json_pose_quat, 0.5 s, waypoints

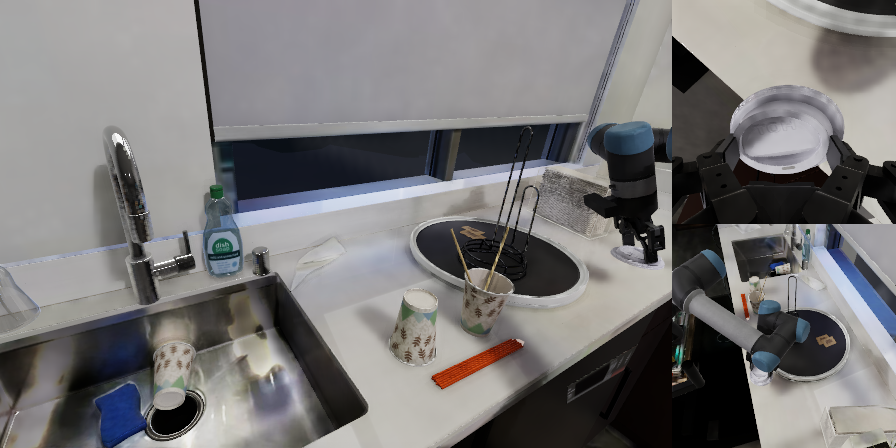R 483 -376 109, -22 -35 -91, 85 -53 -1, 70. Camera 129 555 457, 84 -35 -41, -37 -93 3
{"arm": {"position": [0.483, -0.376, 0.109], "rotation": [0.100, 0.855, 0.474, -0.187], "gripper": 0.070}}

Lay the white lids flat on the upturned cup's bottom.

{"arm": {"position": [0.496, -0.145, 0.194], "rotation": [0.144, 0.648, 0.738, -0.122], "gripper": 0.030}}
